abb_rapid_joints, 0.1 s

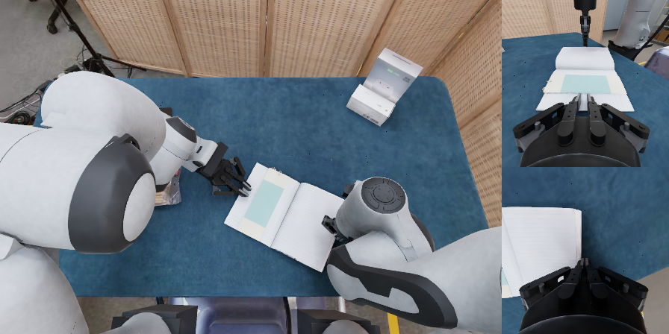R joints 33 -8 -39 -174 -32 163 5, 275 -249 47, -5 -7 -100, -41 -91 8, 1. L joints -15 32 6 -127 -65 114 114, 403 16 27, -35 -75 -56, -90 43 0, 15. Camera 146 -12 837, 38 1 -93, 3 -100 0
T_ROB_R: MoveAbsJ [32.7,-8.0,-38.8,-174.1,-32.5,162.9,5.1], vmax, fine, tool0;
T_ROB_R: g_MoveTo 1.3;
T_ROB_L: MoveAbsJ [-15.3,32.0,6.1,-127.3,-64.8,113.8,113.9], vmax, fine, tool0;
T_ROB_L: g_MoveTo 15.0;

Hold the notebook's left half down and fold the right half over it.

T_ROB_R: MoveAbsJ [32.9,-22.3,-35.1,-173.9,-31.4,150.8,8.5], vmax, fine, tool0;
T_ROB_R: g_MoveTo 0.4;
T_ROB_L: MoveAbsJ [-15.7,32.7,5.9,-127.2,-64.9,114.8,114.0], vmax, fine, tool0;
T_ROB_L: g_MoveTo 14.6;
